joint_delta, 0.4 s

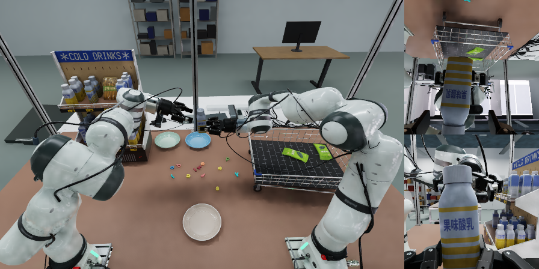R joints 39 7 -10 -123 111 111 -135, 473 -21 407, 0 100 0, 100 0 0, 46. L joints 69 -41 -79 -116 -112 91 -77, 479 27 469, 0 -93 -36, 100 0 0, 80. Camera -361 8 996, 79 -3 -61, -4 -100 0

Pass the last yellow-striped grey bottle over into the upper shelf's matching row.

R500500500500500500500460 L497498503499511496493500
